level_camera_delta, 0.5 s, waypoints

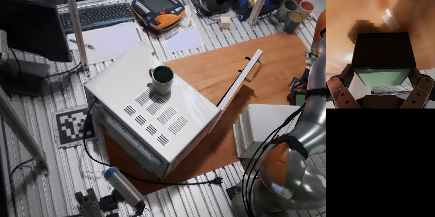R 795 1289 751, -11 81 -57, 98 0 -19, 89. Camera 1330, 8 88 46, 100 -9 0

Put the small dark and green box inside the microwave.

R500504500499500500452
